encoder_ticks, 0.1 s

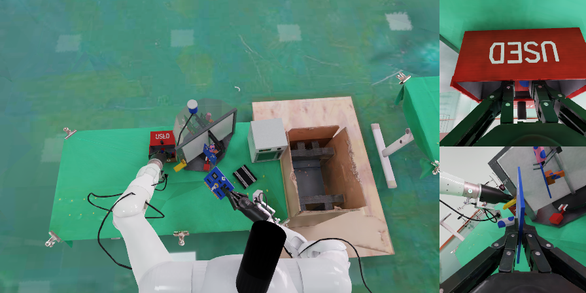R joints 39 -64 -99 42 -128 69 121, 368 35 172, 66 75 -7, 57 -55 -61, 4. L joints -80 59 99 -37 112 13 59, 616 357 45, 61 2 -79, -3 100 0, 20. Camera 53 59 1468, 38 0 -93, -2 -100 -1
2493,1322,925,2526,588,2830,3429,4,1142,2718,3178,1624,3323,2197,2717,20

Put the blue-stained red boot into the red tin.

2493,1322,925,2526,588,2830,3429,0,1148,2730,3186,1650,3270,2187,2761,0
